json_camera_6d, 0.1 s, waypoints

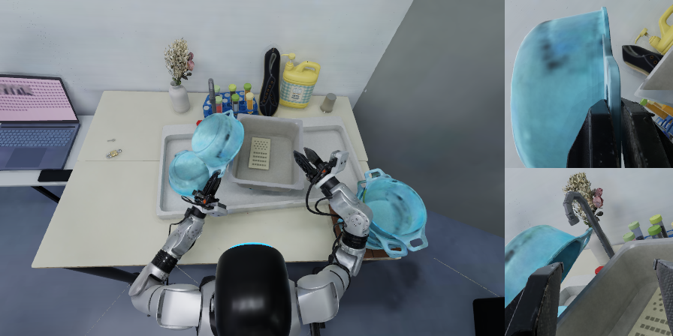R 138 -44 694, -57 -75 33, 68 -21 70, 45. L -106 25 753, 44 -89 11, 59 38 71, 5. Camera 868, 5 -51 -86
{"right": {"position": [0.138, -0.044, 0.694], "rotation": [0.459, -0.623, -0.633, 0.683, -0.208, 0.700], "gripper": 0.045}, "left": {"position": [-0.106, 0.025, 0.753], "rotation": [0.677, 0.251, -0.691, 0.587, 0.382, 0.714], "gripper": 0.005}}

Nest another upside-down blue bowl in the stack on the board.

{"right": {"position": [0.109, -0.051, 0.689], "rotation": [0.514, -0.610, -0.604, 0.630, -0.210, 0.748], "gripper": 0.045}, "left": {"position": [-0.108, 0.018, 0.752], "rotation": [0.600, 0.227, -0.767, 0.666, 0.389, 0.636], "gripper": 0.000}}
